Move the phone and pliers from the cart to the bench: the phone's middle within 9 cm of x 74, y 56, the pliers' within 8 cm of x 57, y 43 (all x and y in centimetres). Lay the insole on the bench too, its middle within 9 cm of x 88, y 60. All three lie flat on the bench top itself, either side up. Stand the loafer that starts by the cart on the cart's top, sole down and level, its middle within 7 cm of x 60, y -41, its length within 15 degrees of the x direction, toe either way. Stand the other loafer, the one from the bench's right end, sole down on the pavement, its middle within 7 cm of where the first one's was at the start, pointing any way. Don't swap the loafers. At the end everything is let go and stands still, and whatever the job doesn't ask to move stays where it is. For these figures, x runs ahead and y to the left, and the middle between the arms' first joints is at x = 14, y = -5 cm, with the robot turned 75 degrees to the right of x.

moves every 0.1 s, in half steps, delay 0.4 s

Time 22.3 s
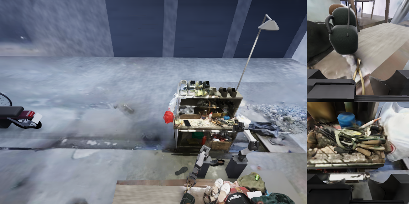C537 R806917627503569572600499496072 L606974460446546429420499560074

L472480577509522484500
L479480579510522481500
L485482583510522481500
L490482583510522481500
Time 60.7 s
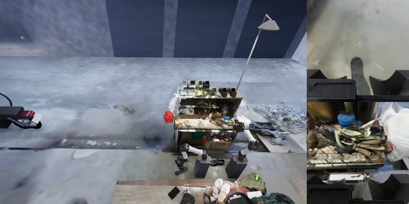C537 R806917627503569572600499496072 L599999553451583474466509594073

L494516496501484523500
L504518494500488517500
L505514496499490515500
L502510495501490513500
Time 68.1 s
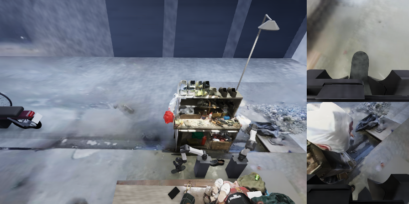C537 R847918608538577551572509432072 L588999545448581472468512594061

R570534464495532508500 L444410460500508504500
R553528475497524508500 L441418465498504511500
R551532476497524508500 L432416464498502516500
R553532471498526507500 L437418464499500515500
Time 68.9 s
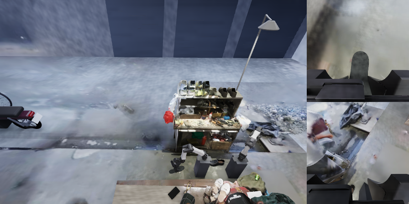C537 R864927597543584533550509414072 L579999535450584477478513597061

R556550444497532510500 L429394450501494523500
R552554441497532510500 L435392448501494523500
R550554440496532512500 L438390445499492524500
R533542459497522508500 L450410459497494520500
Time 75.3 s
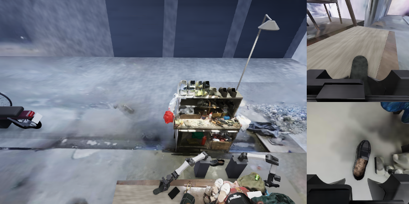C537 R880999476493588452400497509072 L518987454421540454450499586061

L507508495
L507508495
L507508495
L507506495
L507508495
L507506495
L507506495
L507506495
L507506495
L506506498
L506506498
L506506498
L506506498501498497514
L506506498501498497513
L504506499501498497510
L497504510
L496504512
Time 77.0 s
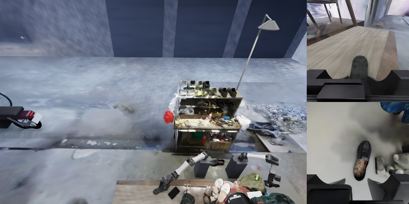C537 R881999475493587452401497510072 L519987454421540454449499586062

L497504510
L497504510
L497504510
L497504510
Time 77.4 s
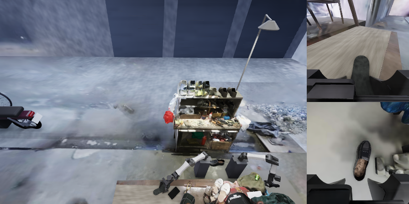C537 R881999475493587452401497510072 L520987452422540452447498585075

L495492508500502500500
L494482507
L488448502496502506500
L481412501494502511500
L477368496489502517500
L472324494485504523500
L469326493486504525500
L463330493485506527500
L459340494486506529500
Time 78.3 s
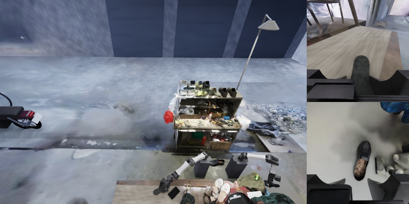C537 R881999475493587452401497510072 L520987452422540452447499585075

L460352496486508529500
L458354497486508531500
L455350496487508533500
L457354495486506531500
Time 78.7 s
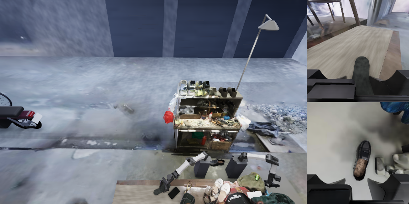C537 R881999475493587452401497510072 L521984451424543451446501584074

L462370496487506528500
L469398497490506523500
L480438497494504517500
L490482502498502507500
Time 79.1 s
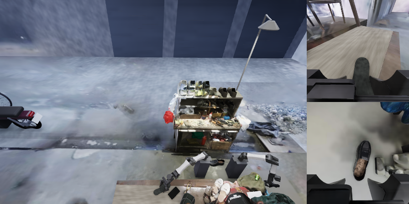C537 R881999475493587452401497510072 L521980451424542450446501584074

L500518504
L504534505504500494500
L507534502504500494500
L507534502504500494500
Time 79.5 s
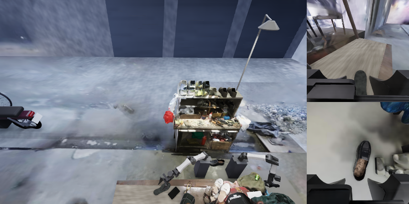C537 R881999475493587452401497510072 L516962450418528450448500585074

L505534502504498494500
L505532502504500494500
L505532502504498494500
L506530500502498495500
L505530502502500495500
L504528500
L504522500
L503516501
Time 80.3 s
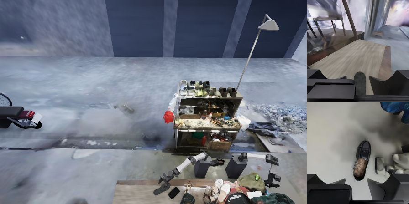C537 R881999475493587452401497510072 L516961450418527450448499585074

L503506501
hold
L502496499
L499490498
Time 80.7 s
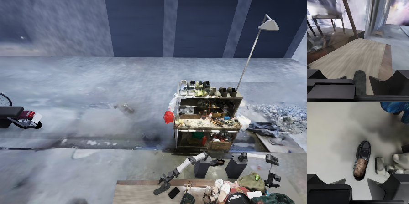C537 R881999475493587452401497510072 L516964450418529451448499585074

L497486497
L497482497
L497484497
L500486528497504493500
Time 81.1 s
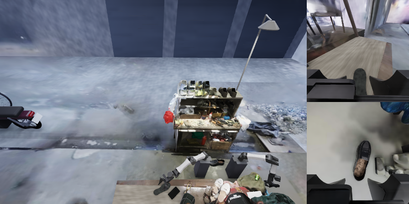C537 R881999475493587452401497510072 L517967450419531451448499585074

L501490558496510484500
L507492583495516476500
L498470572493514483500
L497448576490516487500
L506440571489516487500
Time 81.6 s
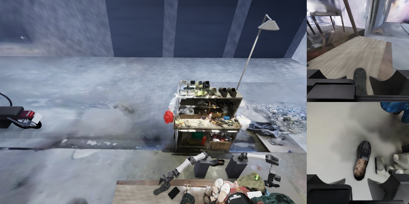C537 R881999475493587452401497510072 L517969451419533451448500586074

L521448576490516480500
L515452556490512485500
L520462563492514484500
L529470570490516480500
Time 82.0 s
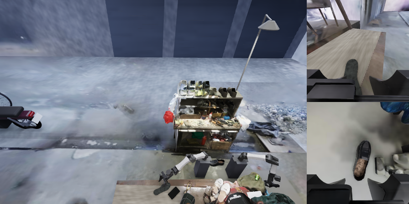C537 R881999475493587452401497510072 L519974464420543458456506590074

L541478578491518476500
L531472563491516482500
L531466563492516484500
L538466565492516484500
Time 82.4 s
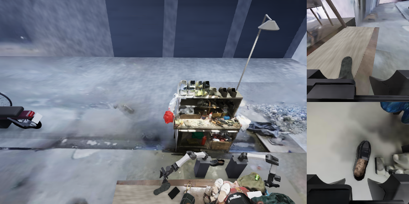C537 R881999475493587452401497510072 L522972475421550463464512593074

L549470571490518480500
L536468553492514486500
L536468553490516487500
L543472554490516487500
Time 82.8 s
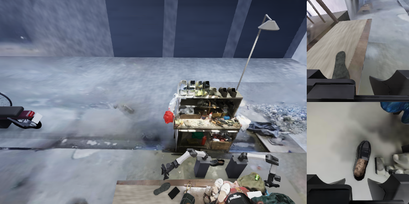C537 R881999475493587452401497510072 L528974486425558469475518595074

L559478563491518482500
L561476569491520482500
L561476569491522482500
L561476564491522482500
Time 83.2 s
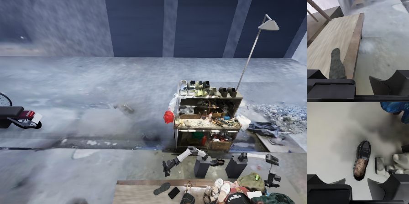C537 R881999475493587452401497510072 L535974496428565474485522596074

L563480562491522482500
L565484563491522482500
L565486563492522484500
L566488565492522484500
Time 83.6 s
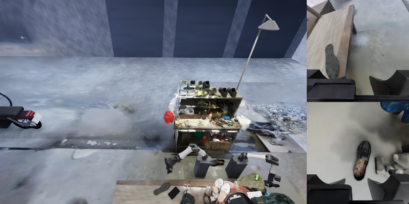C537 R881999475493587452401497510072 L545975506434572479497525597074

L563488563492522486500
L563490563492522486500
L563490563492522486500
L563492563492524486500
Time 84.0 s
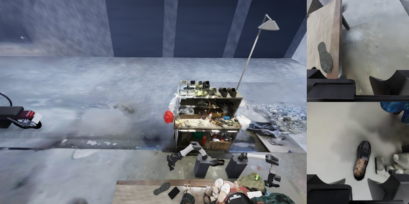C537 R881999475493587452401497510072 L556976517440578485511527596074

L563494562493524488500
L563496562493524488500
L563496562493524488500
L562498560493524488500
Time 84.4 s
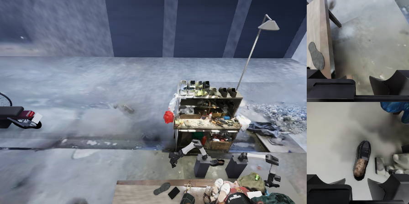C537 R881999475493587452401497510072 L567978527446583490525528593074

L562498560494524490500
L564498559494524490500
L564500559496524489500
L564500559496526489500
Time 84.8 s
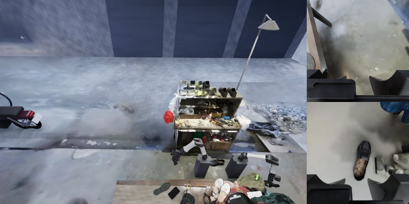C537 R881999475493587452401497510072 L578980538452588495539527588074

L565502556496526489500
L567502556496526491500
L569504555496526491500
L570504552495528491500
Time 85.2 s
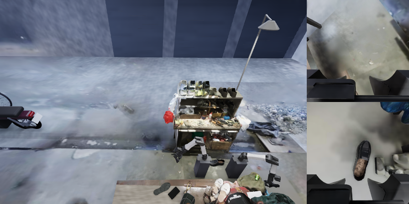C537 R881999475493587452401497510072 L588983548458591499553525581074

L569504550495528491500
L571504545494528490500
L574504540494528490500
L574504536494526490500
